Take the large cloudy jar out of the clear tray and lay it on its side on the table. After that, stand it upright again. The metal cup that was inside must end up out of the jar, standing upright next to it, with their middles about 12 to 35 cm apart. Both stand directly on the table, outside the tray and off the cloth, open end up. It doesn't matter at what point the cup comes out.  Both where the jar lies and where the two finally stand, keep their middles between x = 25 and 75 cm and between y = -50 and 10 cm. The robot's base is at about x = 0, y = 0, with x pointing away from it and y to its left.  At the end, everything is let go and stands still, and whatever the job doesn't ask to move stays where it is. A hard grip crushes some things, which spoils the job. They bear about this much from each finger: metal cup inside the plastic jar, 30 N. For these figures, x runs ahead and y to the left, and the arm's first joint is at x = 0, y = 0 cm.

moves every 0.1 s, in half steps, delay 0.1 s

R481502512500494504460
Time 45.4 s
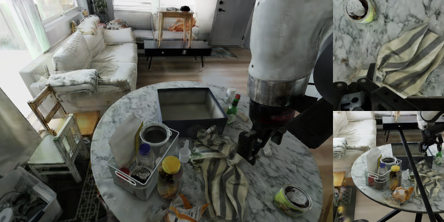C538 R561583311529596495417522449088e634479247

R462504523500488506460
R424508550497474512460
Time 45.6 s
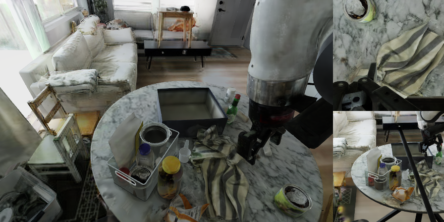C538 R560584311528596496417522449081e634479248

R390508571497462516468
R360512591494452520478
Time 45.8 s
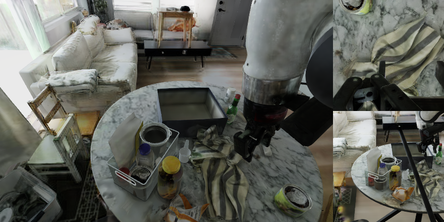C538 R556584314524597497419519444061e632479250

R343516603494448520488
R334520611494448520500
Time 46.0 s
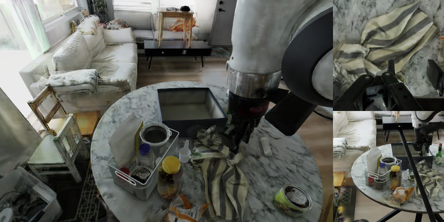C538 R546585319519598499425514435045e627480255

R332524616494450520500
R330530616497452518500
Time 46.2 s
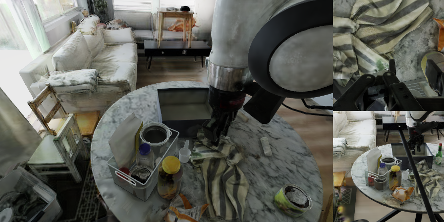C538 R535586326513599500434509426044e621482262

R330532618497456516500
R338534613497462514500
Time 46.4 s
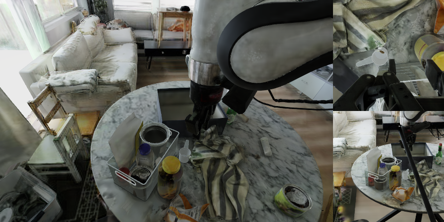C538 R523588334507600500442505419044e614485270

R345536606497466512500
R372530586499474508500
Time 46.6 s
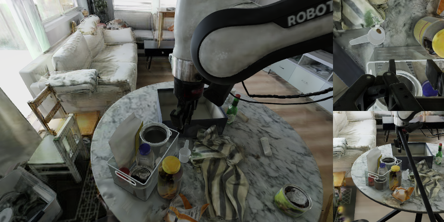C538 R513591341503600500449502414044e608490278

R398522568500480506500
R434510543500488502500
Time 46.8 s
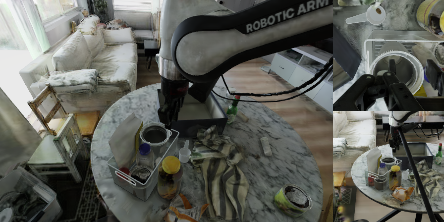C538 R504594347500600500454500411044e602496284

R462498527500492500500
R481490514500494496500
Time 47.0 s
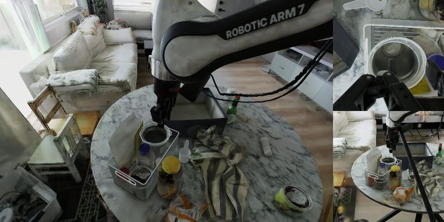C538 R499596350499600499456499410044e599500287

R491486509500494496500
R496488506500494496500
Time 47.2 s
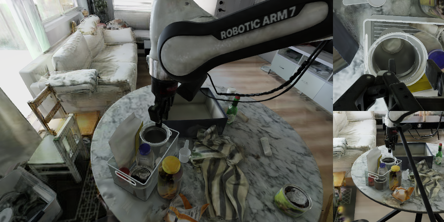C538 R498596351498600499457499410044e598501288

R498490504500496496500
R498494504
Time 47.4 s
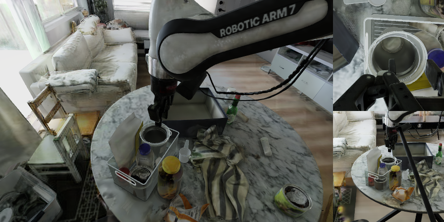C538 R497595351499600499458499409044e597501288

R498498504
hold
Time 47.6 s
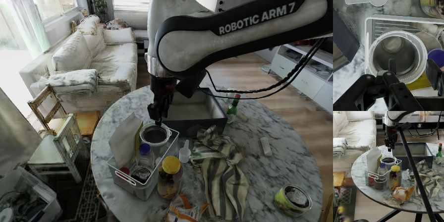C538 R497594351500600499458499409044e597502288

hold
hold
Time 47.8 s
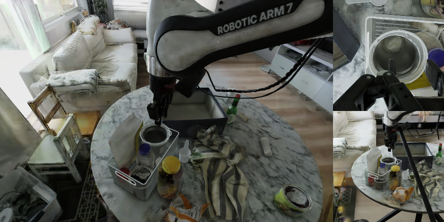C538 R497595351500600499458500409044e597502288

hold
hold
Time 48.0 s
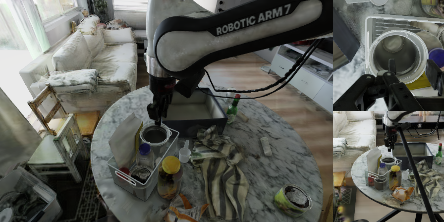C538 R497595351500600499458499409044e596502288

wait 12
R498514504
R493530507
R482558519
R472586528
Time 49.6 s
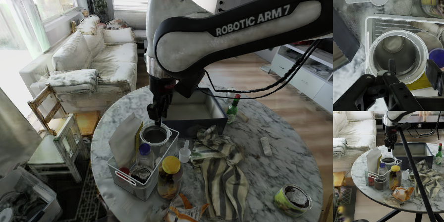C538 R497596351501600499459499409044e596503289

R465600533
R459604535
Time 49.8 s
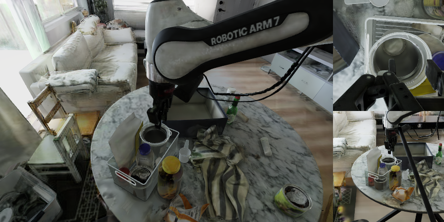C538 R497601352502600499459499409044e595505290

R463596529
R470586524
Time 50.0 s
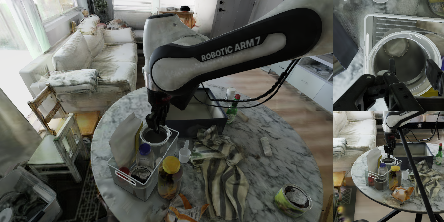C538 R496608354502600498459499409044e592509292

R474570518
R479558516
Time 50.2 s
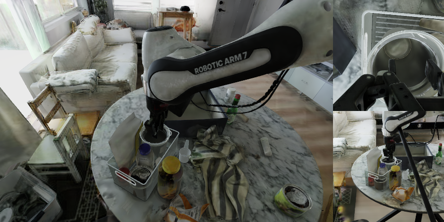C538 R495615354502600498459499409044e591512294

R481538514
R483524513
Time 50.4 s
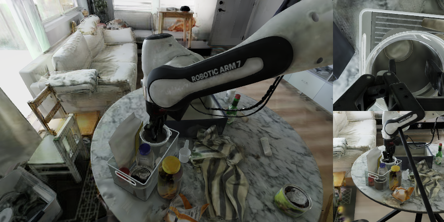C538 R494618355502600498459499409044e590514295

R485512513504502504517
R485508513504502504517
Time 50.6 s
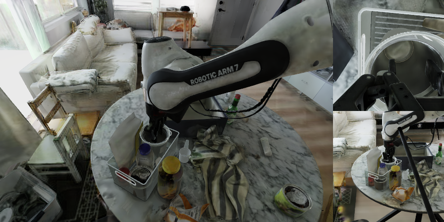C538 R494620355502600498459499409045e589514295

R485508513504502502515
R487510511504502502505
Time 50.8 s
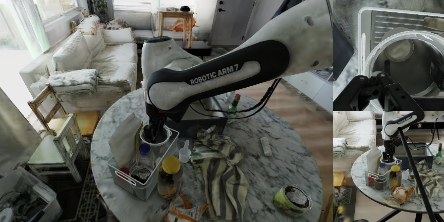C538 R494619355502600498459499409058e589514295

R487510509
R491510507
